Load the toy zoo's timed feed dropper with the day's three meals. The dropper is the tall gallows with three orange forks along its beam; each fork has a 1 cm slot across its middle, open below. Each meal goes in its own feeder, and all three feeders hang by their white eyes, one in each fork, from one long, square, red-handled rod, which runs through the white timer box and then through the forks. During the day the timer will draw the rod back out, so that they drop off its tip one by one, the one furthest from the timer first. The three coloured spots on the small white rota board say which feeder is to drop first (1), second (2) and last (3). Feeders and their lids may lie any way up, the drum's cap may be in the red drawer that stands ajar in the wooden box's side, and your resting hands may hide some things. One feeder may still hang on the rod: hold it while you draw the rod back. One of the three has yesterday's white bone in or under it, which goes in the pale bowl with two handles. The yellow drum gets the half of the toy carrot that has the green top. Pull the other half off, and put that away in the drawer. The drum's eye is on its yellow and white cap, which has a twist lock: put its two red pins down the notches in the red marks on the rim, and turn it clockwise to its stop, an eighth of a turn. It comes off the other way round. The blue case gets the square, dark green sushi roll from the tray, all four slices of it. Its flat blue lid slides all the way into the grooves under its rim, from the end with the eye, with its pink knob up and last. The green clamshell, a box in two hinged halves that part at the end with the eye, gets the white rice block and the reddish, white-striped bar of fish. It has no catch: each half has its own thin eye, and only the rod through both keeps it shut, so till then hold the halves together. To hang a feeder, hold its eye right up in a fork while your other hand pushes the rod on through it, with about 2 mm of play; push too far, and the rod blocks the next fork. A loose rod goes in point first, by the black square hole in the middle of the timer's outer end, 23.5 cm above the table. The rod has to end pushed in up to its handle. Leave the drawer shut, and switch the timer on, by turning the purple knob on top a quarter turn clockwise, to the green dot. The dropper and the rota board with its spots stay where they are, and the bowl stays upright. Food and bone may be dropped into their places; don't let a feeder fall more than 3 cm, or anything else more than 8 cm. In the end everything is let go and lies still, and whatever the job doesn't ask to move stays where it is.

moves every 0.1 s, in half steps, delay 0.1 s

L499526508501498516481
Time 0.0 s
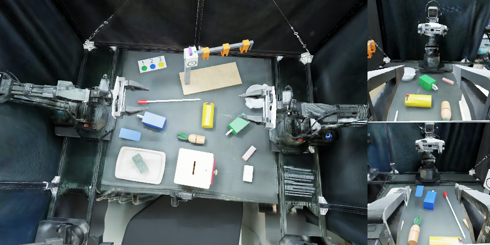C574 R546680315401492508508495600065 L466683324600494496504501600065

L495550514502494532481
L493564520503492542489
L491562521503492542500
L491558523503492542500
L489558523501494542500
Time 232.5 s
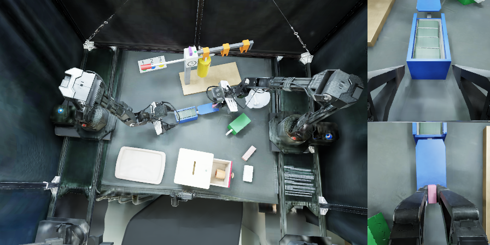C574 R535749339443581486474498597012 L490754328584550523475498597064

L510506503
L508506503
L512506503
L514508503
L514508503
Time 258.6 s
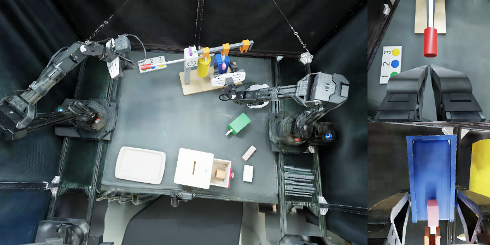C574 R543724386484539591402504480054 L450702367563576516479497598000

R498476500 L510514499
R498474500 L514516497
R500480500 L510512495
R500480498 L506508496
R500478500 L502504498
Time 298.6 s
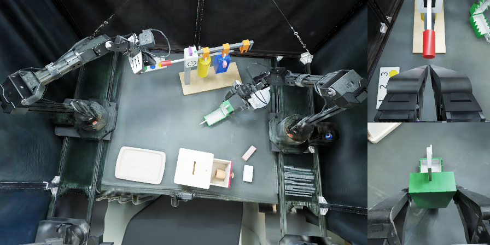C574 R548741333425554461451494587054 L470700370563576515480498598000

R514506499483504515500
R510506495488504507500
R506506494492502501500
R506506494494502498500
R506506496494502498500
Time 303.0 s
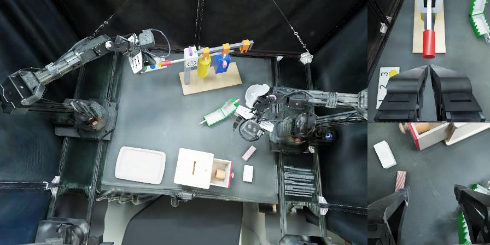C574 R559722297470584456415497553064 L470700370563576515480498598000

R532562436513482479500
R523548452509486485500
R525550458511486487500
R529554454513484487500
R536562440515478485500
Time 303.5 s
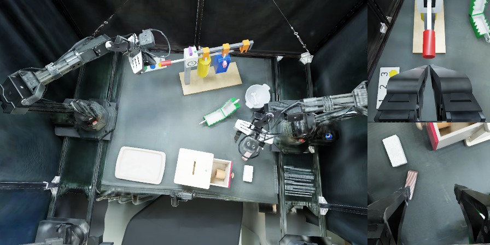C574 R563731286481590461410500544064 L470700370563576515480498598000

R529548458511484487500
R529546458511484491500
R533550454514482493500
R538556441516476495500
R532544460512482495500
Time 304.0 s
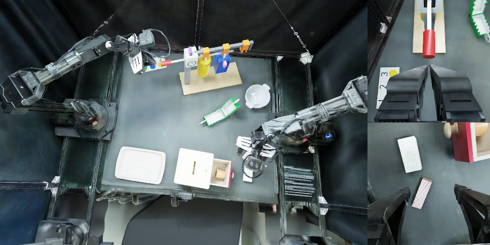C574 R568739275490594468405501531064 L470700370563576515480498598000

R526538466510486497500
R522536469508488497500
R524534466508488497500
R522530473506488498500
R517526483506492498500
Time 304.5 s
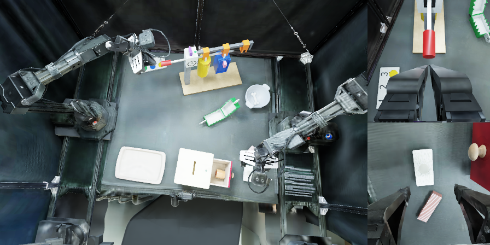C574 R572745266493596472402499520064 L470700370563576515480498598000

R513526491
R512528495
R510528495
R510528495
R510528497
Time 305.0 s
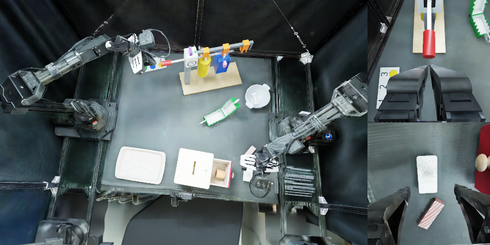C574 R572748263493596473402498517064 L470700370563576515480498598000

R512530497502498498500
R512524499
R512518501
R510514503
R510514503
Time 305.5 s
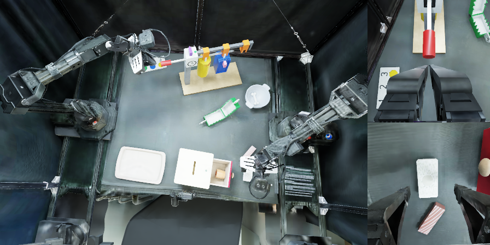C574 R572750262492596472402497517064 L470700370563576515480498598000

R510514503
R512514503
R510514503
R510514503
R510514503
R510512505
R510512505
R510512505
R510512505
R510512505
R508510503
R506506502
R504504500
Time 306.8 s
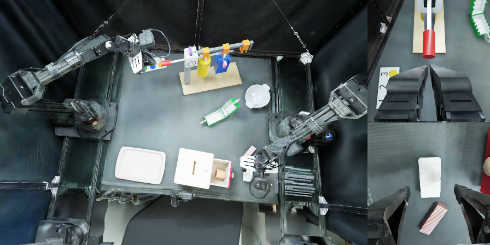C574 R573751262494596473402498517064 L470700370563576515480498598000

hold
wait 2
R500512498
R500524494
R498520496
R500518496
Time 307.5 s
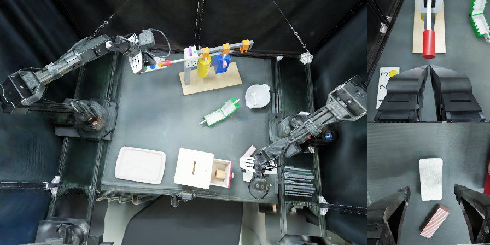C574 R573754262494596473401498517064 L470700370563576515480498598000

R500518496
R500520496
R500512496
R500512498
R500514496
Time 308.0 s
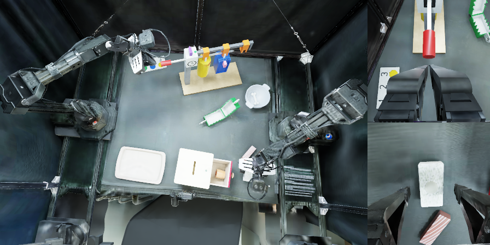C574 R573757261494596473401499517064 L470700370563576515480498598000

R500516496
R502516496
R502510498
hold
hold
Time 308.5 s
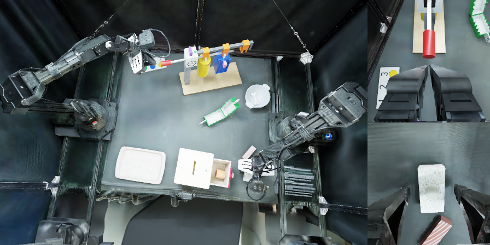C574 R573760260494596473401499517064 L470700370563576515480498598000

hold
hold
R500500502500500500460
R500500500500500500460
R500500500500500500460
R500500500500500500465
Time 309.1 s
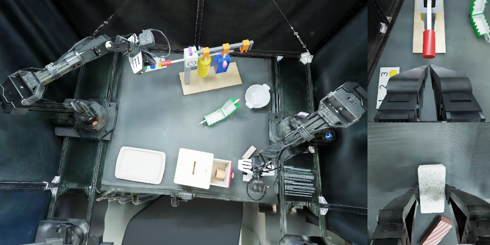C574 R573760260494596473401499517036 L470700370563576515480498598000

R500500500500500500465
R500500500500500500465
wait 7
R500480500
R500460500
R493446508500504500490
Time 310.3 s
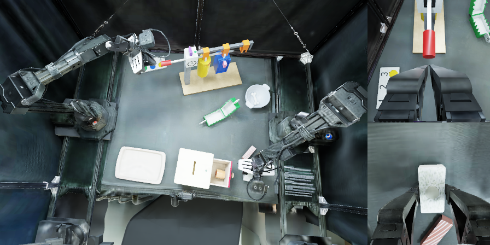C574 R574759261495596474401499516036 L470700370563576515480498598000

R481440513498508504490
R466450538498518504490
R456458559498526506490
R452466567500530506490
R452472569502530504490
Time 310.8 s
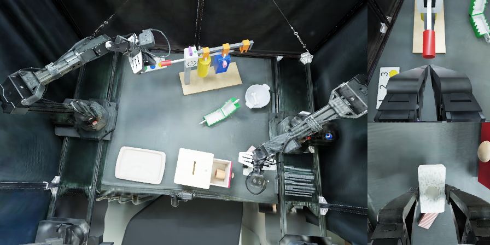C574 R571750268492597475403499525036 L470700370563576515480498598000

R454476571502530502490
R456476567502528502490
R452476567502528502490
R448476569502530502490
R446476572502530502490
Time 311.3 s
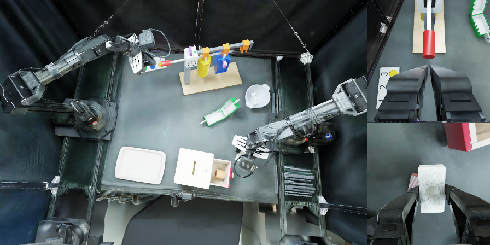C574 R564747283489597480410499544036 L470700370563576515480498598000

R446480572500530500490
R444480572500530500490
R448482565500528500490
R448482567500528500490
R446482570500528502490
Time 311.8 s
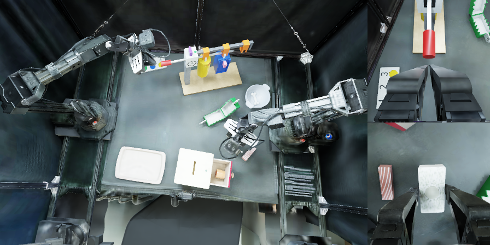C574 R554744297486598483421499562036 L470700370563576515480498598000

R452484561500526502490
R452484565498526502490
R450482569498528504490
R454482565498526504490
R456482569498528506490
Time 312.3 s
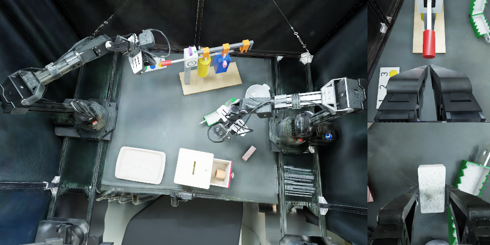C574 R546743310483597485433500575036 L470700370563576515480498598000

R456482571498530506490
R461482573498528506490
R471484550498520504490
R477490542498516506490
R476496538498516506490
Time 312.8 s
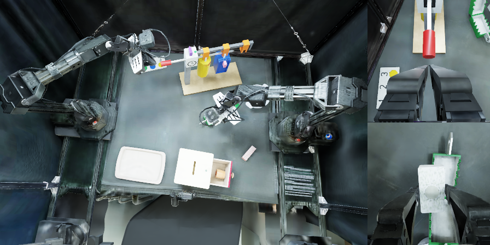C574 R540741322479597487446500584036 L470700370563576515480498598000

R477496544498516506490
R480494535500512506490
R485498523500508506490
R489504513500506504490
R491508511
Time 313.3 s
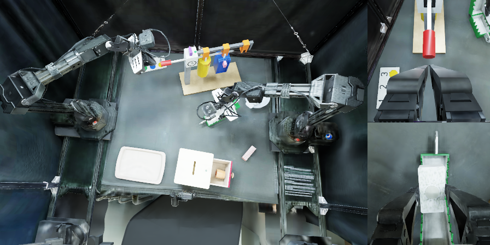C574 R538743326477596488452500588036 L470700370563576515480498598000

R493510510
R497510508
R499512508
R499508508
R499504508
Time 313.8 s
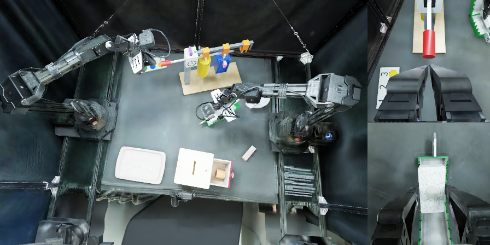C574 R537746327476596488452499588036 L470700370563576515480498598000

R499498508
R499496508
R501496508
R501496508
R501496508
R499496508
R499496508
R499496508
R499496508
R499496508
R498496506
R498496506
R498496504
R498496504
R498496504
R498496504
R498496504
R498496504
R498496504
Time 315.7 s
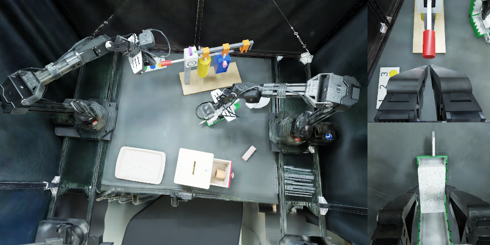C574 R537746327476596488453499588036 L470700370563576515480498598000

hold
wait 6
R498508500
R498518500502500502490
R498526502
R504532500502502498490
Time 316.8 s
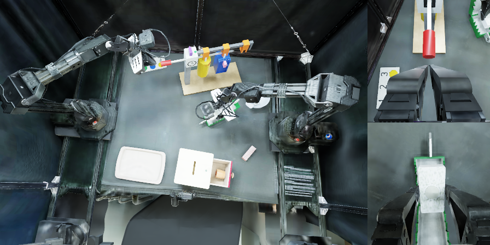C574 R536747328474596489454498589036 L470700370563576515480498598000

R506532498
R506530496
R506528498
R506530496
R506526496
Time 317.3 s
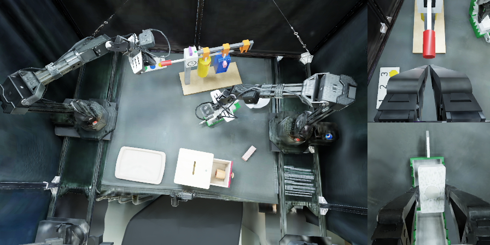C574 R536751329473596490455496589036 L470700370563576515480498598000

R506520496
R506514496
R508512495
R508512495
R508512495
R506512494
R506512494
R506512496
R506512496
R506512496
R506512496
R506510496
R506510496
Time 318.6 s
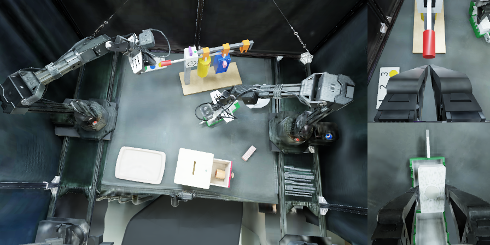C574 R536753329474596490455497589036 L470700370563576515480498598000

R506508496
R506508496
R504508496
R504508496
R504508496
R504506496
R504506496
R504506496
R502506496
R502506496
R502504496
R502502496
R502502496
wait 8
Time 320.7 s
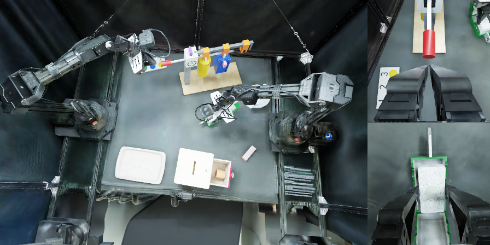C574 R536754328475596490454497589036 L470700370563576515480498598000

hold
hold
R500500500500500500519
R500500500500500500519
R500500500500500500516
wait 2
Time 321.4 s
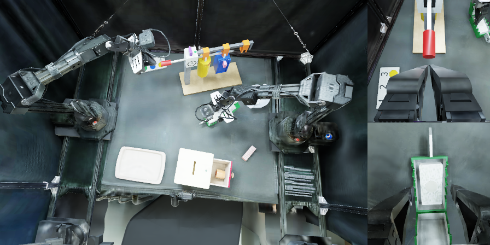C574 R536754328475596490454497589053 L470700370563576515480498598000

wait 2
R500482500
R500462500
R500448500
R492436501
R511454481502496500500
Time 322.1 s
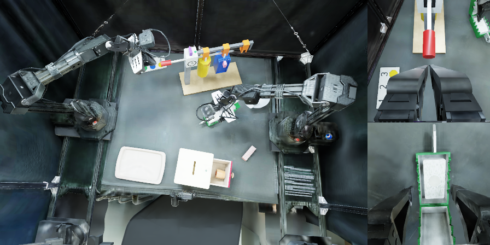C574 R538750328477597489454500589053 L470700370563576515480498598000

R532474460502492496500
R530488464502492498500
R539498459502490496500
R549502457504490496500
R551504451504490496500
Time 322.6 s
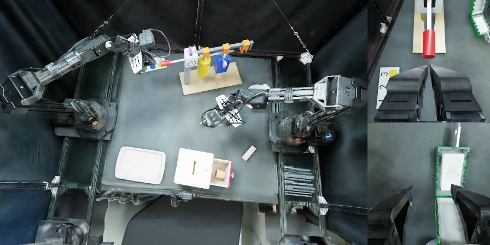C574 R545747320481598489449500586053 L470700370563576515480498598000

R555504448504488498500
R557506448504488498500
R559506448504486498500
R559504446502486500500
R557502446500486504500
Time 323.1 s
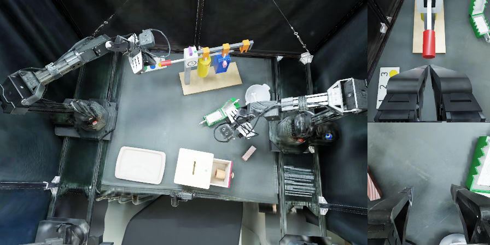C574 R558748308486598489440500580053 L470700370563576515480498598000

R559504444500486504500
R559504444498486506500
R559504444496484506500
R553502449496486506500
R532502468498492504500
